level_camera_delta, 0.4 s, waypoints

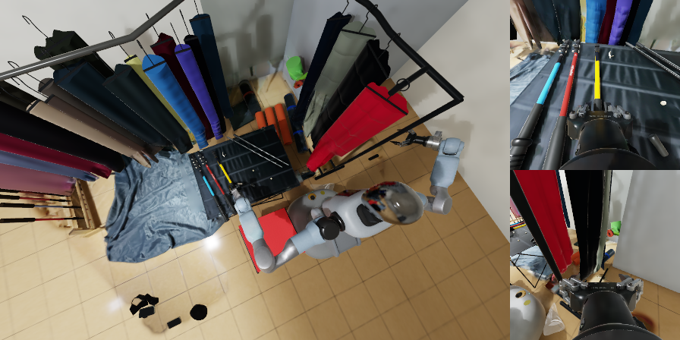R 958 1200 524, -65 59 48, 59 0 81, 104. L -178 1391 211, -34 76 56, 85 0 52, 35. Camera 1412, 0 97 23, 100 0 0

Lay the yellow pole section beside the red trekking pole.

L501488499500499500505
